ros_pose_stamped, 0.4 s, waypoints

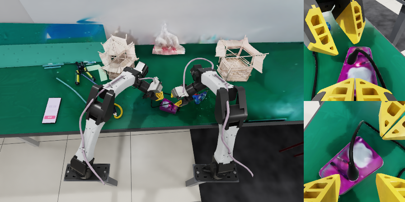R 362 -126 74, -17 71 -68, 90 39 18, 39. L 374 -51 81, -33 -83 -45, -92 38 -3, 0. Camera -112 -1 929, 48 0 -88, 0 -100 0
right_pose: {position: {x: 0.3616, y: -0.1264, z: 0.0738}, orientation: {x: -0.473, y: -0.785, z: -0.286, w: 0.280}}
right_gripper: {position: 0.0394}
left_pose: {position: {x: 0.3738, y: -0.0514, z: 0.0812}, orientation: {x: 0.468, y: -0.712, z: 0.302, w: 0.428}}
left_gripper: {position: 0.0000}

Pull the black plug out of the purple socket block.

right_pose: {position: {x: 0.3518, y: -0.1176, z: 0.0526}, orientation: {x: -0.488, y: -0.774, z: -0.276, w: 0.293}}
right_gripper: {position: 0.0385}
left_pose: {position: {x: 0.3686, y: -0.0570, z: 0.0587}, orientation: {x: 0.481, y: -0.705, z: 0.286, w: 0.435}}
